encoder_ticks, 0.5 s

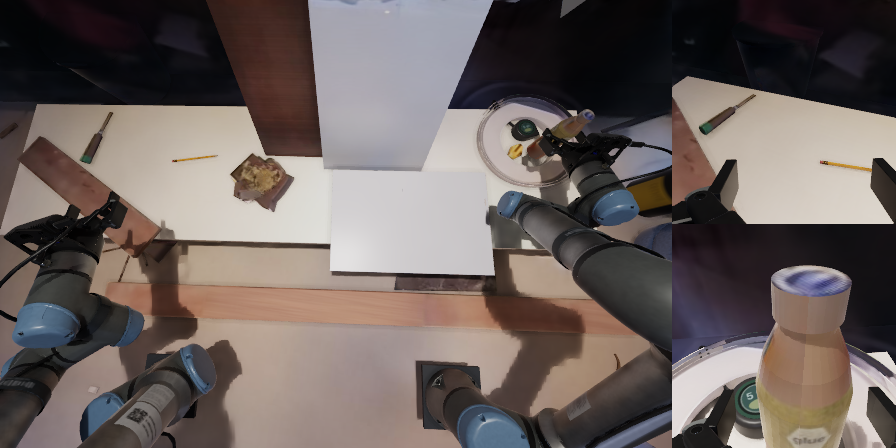R joints -107 -138 -97 30 102 -7, 756 -719 114, 91 -7 -42, -7 -100 0, 87. L joints -57 -78 -151 24 79 4, 473 488 263, 84 32 -43, 36 -93 0, 87. Camera 310 -87 842, 21 3 -98, 3 -100 -2
827,480,942,2385,3209,1973,87,1396,1160,326,2320,2951,2098,87

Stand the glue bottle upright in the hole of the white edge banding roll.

802,629,783,2393,3232,1961,88,1396,1160,326,2320,2951,2098,87
